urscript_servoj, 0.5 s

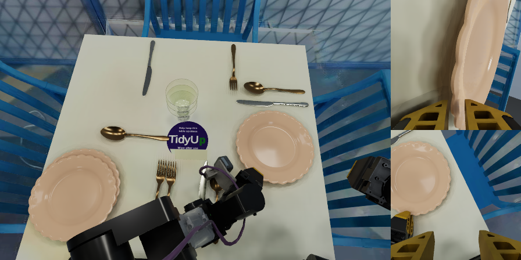R joints -17 56 70 -78 0 10, 190 -289 252, 40 -13 -91, -45 -89 -7, 35. L joints -63 112 37 40 -18 -103, 241 -131 27, 64 -55 -54, 41 -34 84, 10. Camera 93 25 698, 38 1 -92, 2 -100 0
servoj([-0.3025, 0.9836, 1.2198, -1.3699, 0.0042, 0.1818]) # right
rq_move(160) # right
servoj([-1.0974, 1.9528, 0.6435, 0.7064, -0.3221, -1.8021]) # left
rq_move(229) # left

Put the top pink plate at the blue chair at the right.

rq_move(159) # right
servoj([-1.0974, 1.9528, 0.6435, 0.6938, -0.3222, -1.8023]) # left
rq_move(231) # left
